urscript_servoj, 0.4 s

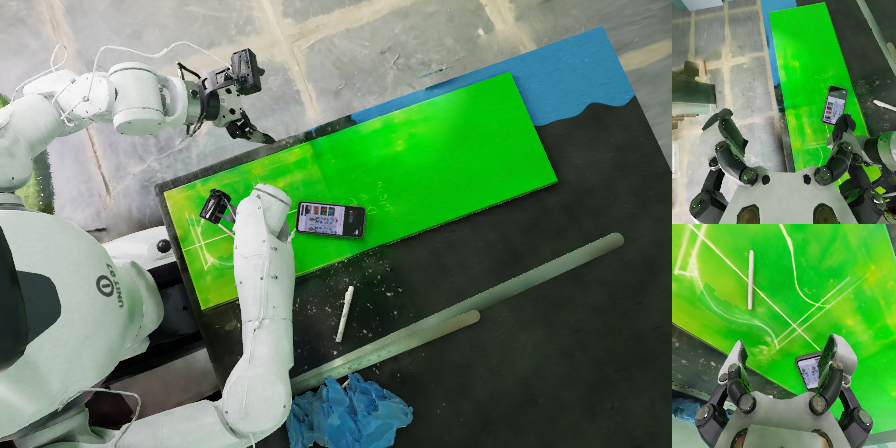R joints 2 -86 -14 -77 -25 -56 55, 349 77 60, -14 14 -98, 71 71 0, 102. L joints 70 -54 -86 -136 57 23 -82, 456 244 273, 81 -11 -58, -14 -99 0, 120. Camera 451 -128 1162, 5 13 -99, 94 -34 1
servoj([0.0392, -1.5049, -0.2514, -1.3515, -0.4395, -0.9860, 0.9549]) # right
rq_move(38) # right
servoj([1.2163, -0.9372, -1.4958, -2.3686, 0.9992, 0.4086, -1.4257]) # left
rq_move(0) # left

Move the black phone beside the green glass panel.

servoj([0.3774, -1.7860, -0.8356, -1.0784, -0.7028, -1.0000, 0.0551]) # right
rq_move(30) # right
